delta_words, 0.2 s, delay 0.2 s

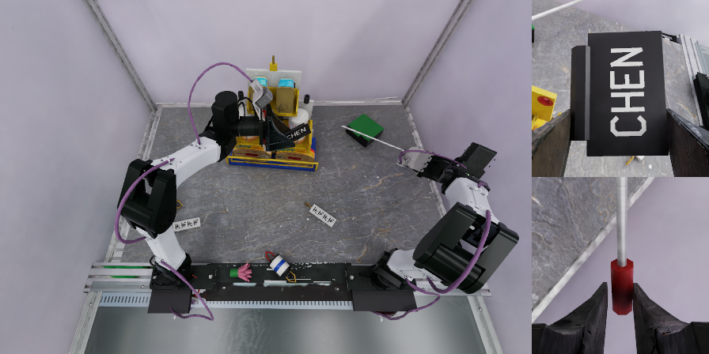R 520 714 442, 2 61 79, 36 -74 57, 15. L 49 590 466, 100 4 3, 4 -34 -94, 64. Camera 857, -3 87 49, 100 3 0

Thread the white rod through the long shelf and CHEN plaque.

R left 37 up 14 away 38 tipaway 11 ccw 16 tipright 12 close 15 L right 0 close 41
